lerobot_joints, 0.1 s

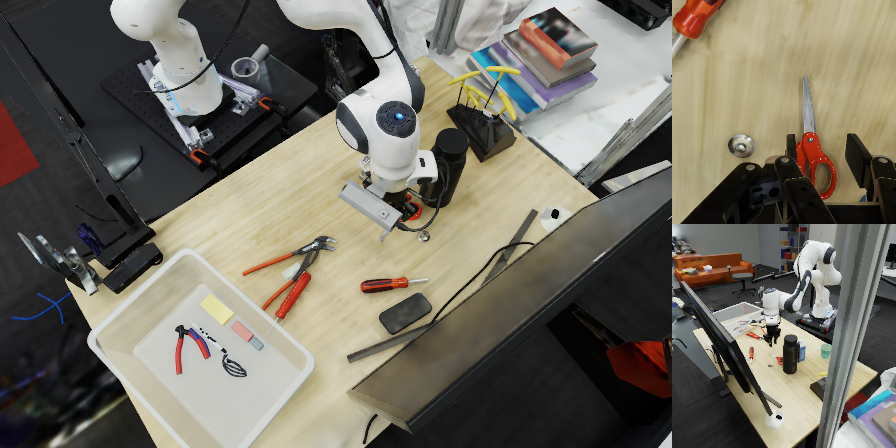R joints 22 35 -21 -106 23 141 -103, 650 45 97, 4 4 -100, -100 -2 -4, 42. Camera 900 -415 1029, -31 34 -89, 75 67 0
{"j1.pos": 22.4, "j2.pos": 35.1, "j3.pos": -20.5, "j4.pos": -105.6, "j5.pos": 22.7, "j6.pos": 140.6, "j7.pos": -103.4, "grip.pos": 47}

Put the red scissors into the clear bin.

{"j1.pos": 19.3, "j2.pos": 40.0, "j3.pos": -16.9, "j4.pos": -100.8, "j5.pos": 25.4, "j6.pos": 138.8, "j7.pos": -107.1, "grip.pos": 47}
